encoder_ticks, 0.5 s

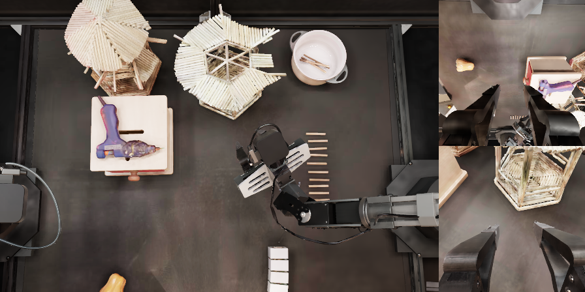R joints 3 10 39 -84 47 127, 139 -71 83, 70 42 -57, 52 -85 1, 39. L joints 0 -48 36 4 89 0, 12 316 246, 1 -26 -97, 100 2 1, 32. Camera -2 -3 871, 16 -1 -99, -1 -100 1
2084,2166,2491,1088,2581,3492,39,2043,1501,2455,2089,3062,2044,32

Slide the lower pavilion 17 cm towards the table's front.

2132,2337,2357,1111,2826,3626,40,2043,1501,2455,2089,3062,2044,32
